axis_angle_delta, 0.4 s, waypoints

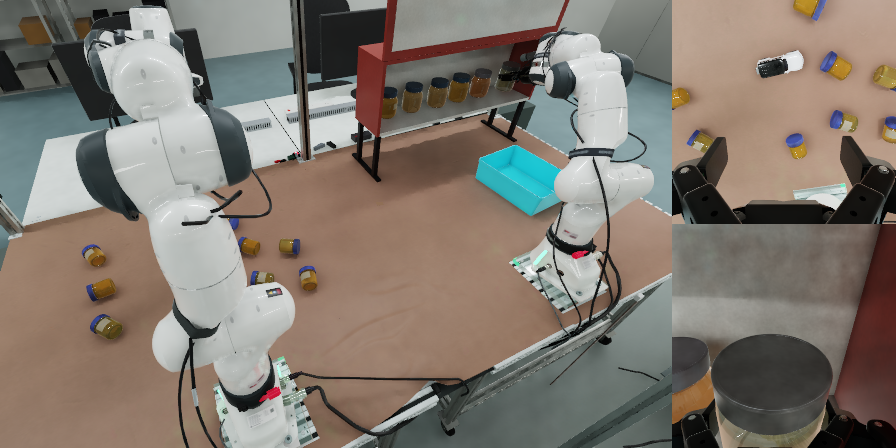R 789 -958 326, 94 -6 -33, -4 -100 5, 81. L 540 516 419, -5 7 -100, -24 -97 -6, 88. Camera -399 491 950, 66 -31 -69, -42 -91 1

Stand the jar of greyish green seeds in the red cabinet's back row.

right position: 6.0 -1.7 -3.1; rotation: -0.23 0.81 -0.54 1.8; gripper: 4.1
